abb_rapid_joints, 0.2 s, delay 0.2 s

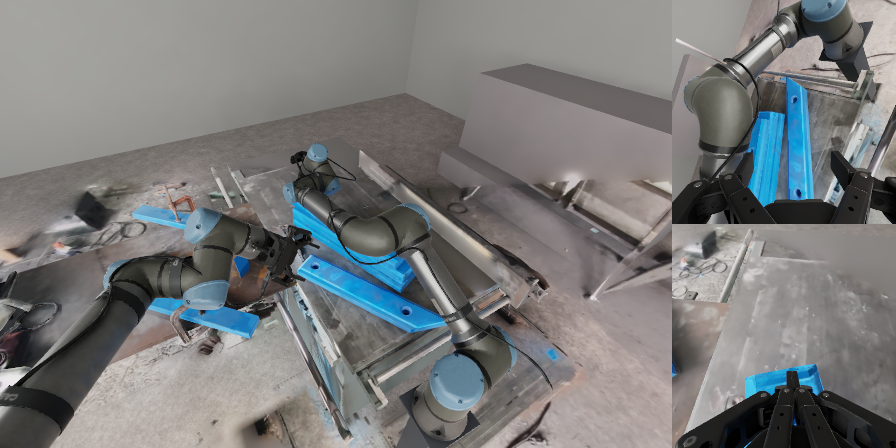R joints -81 -151 -36 -50 91 -1, 1001 -354 166, 56 8 -82, 17 -99 1, 0. L joints -116 -91 -99 -57 49 121, 368 -154 374, -6 -72 -69, -41 65 -64, 88. Camera -154 29 993, 67 -33 -66, -44 -90 0
T_ROB_R: MoveAbsJ [-81.4,-150.6,-35.5,-50.5,90.9,-1.1], vmax, fine, tool0;
T_ROB_R: g_MoveTo 0.1;
T_ROB_L: MoveAbsJ [-116.4,-91.4,-99.0,-56.6,48.8,121.5], vmax, fine, tool0;
T_ROB_L: g_MoveTo 87.6;

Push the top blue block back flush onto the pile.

T_ROB_R: MoveAbsJ [-81.1,-153.0,-32.3,-49.0,90.3,0.0], vmax, fine, tool0;
T_ROB_R: g_MoveTo 0.0;
T_ROB_L: g_MoveTo 87.3;
